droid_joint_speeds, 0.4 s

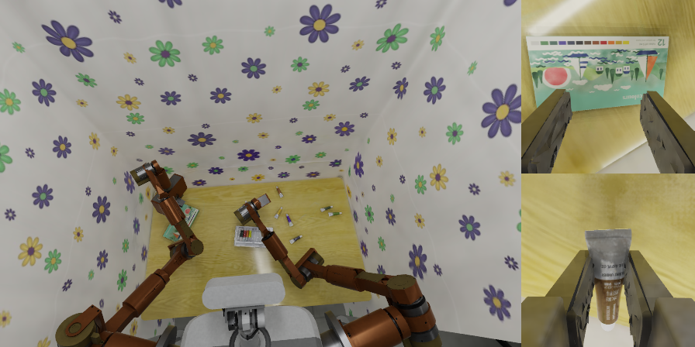R joints -36 114 76 -89 164 -100 6, 481 -8 77, 27 10 -96, -45 89 -3, 12. L joints 1 106 43 84 58 -130 -28, 483 317 155, -25 0 -97, -86 47 22, 31. Camera 75 -36 1255, 45 -3 -89, -8 -100 -1

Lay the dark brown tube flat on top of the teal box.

[0.00, 0.02, -0.16, 0.04, 0.02, -0.01, 0.14, 0.93, 0.00, 0.00, 0.00, 0.00, 0.00, 0.00, 0.00, 0.63]
